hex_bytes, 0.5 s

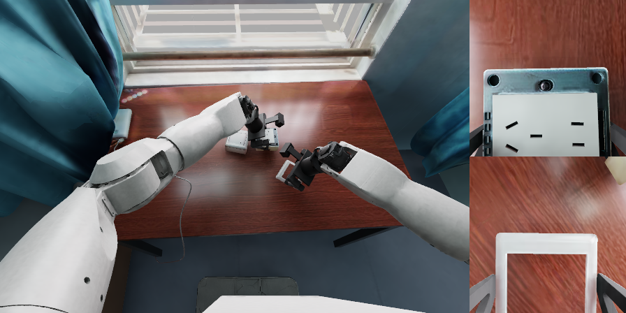R 204 746 341, -32 93 20, 55 1 84, 86. L 117 771 501, 47 88 -1, -1 -1 -100, 87. Base. Head 0 61. Camera 824, 0 88 48, 100 0 0

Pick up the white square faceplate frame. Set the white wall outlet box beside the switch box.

83F8747B27D08278012907927F890380F7F97DD279800800800800800
